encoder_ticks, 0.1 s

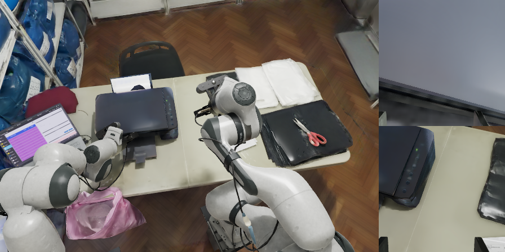R joints -1 -64 -9 -163 -6 128 -6, 351 -371 405, 48 1 -88, 1 -100 -1, 89. L joints -22 28 -4 -137 24 204 -52, 530 -23 103, 46 -42 -78, -10 -90 43, 89. Camera -142 -60 1281, 45 -20 -87, -42 -91 0
2041,1317,1941,191,1983,3500,1982,89,1799,2370,2008,490,2326,4368,1461,89

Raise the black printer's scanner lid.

2041,1317,1941,191,1983,3500,1982,89,1820,2318,1986,482,2329,4349,1432,89
